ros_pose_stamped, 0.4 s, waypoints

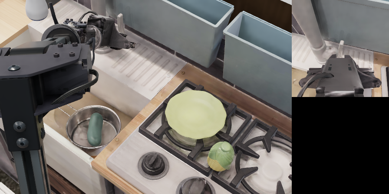R 382 259 62, 75 17 -64, 25 -97 4, 19. Camera -18 -122 594, 49 38 -79, 61 -79 0
pose: {position: {x: 0.3824, y: 0.2590, z: 0.0619}, orientation: {x: -0.899, y: -0.121, z: -0.420, w: 0.036}}
gripper: {position: 0.0192}

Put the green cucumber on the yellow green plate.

pose: {position: {x: 0.3133, y: 0.2356, z: 0.0503}, orientation: {x: -0.948, y: -0.218, z: -0.232, w: 0.021}}
gripper: {position: 0.0265}
